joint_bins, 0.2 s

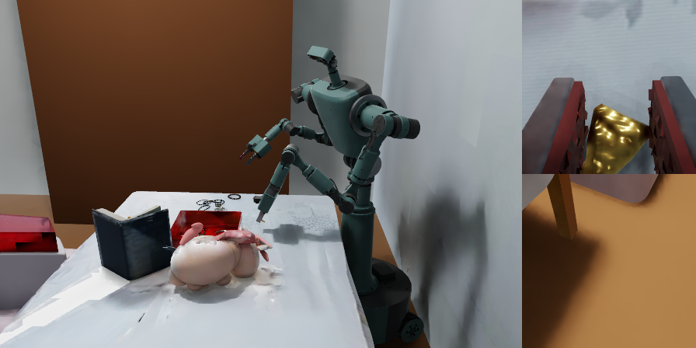R joints 93 -83 69 133 -20 -65 -159, 321 -416 86, 78 0 -63, 1 -100 2, 86. L joints -124 -106 126 -111 7 107 0, 457 190 52, 32 -22 -92, -56 -83 0, 16. Camera 1020 1740 837, -32 -88 -34, -94 34 0

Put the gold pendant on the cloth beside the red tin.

128 128 128 128 128 128 128 255 138 131 127 130 132 116 126 0
